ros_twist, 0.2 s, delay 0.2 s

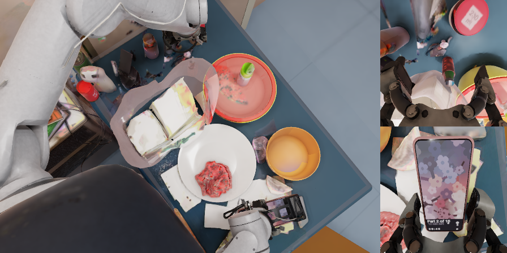R 359 -188 48, 40 -14 -91, -35 -94 -1, 85. L 495 396 118, 10 15 -98, 85 -53 1, 112. Camera 210 3 1032, 13 17 -98, 80 -61 0

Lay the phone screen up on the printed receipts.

right_twist: {linear: {x: 0.002, y: -0.006, z: -0.038}, angular: {x: -0.02, y: 0.04, z: -0.05}}
right_gripper: {position: 0.045}
left_twist: {linear: {x: -0.006, y: 0.005, z: -0.047}, angular: {x: 0.00, y: 0.00, z: 0.00}}
left_gripper: {position: 0.113}
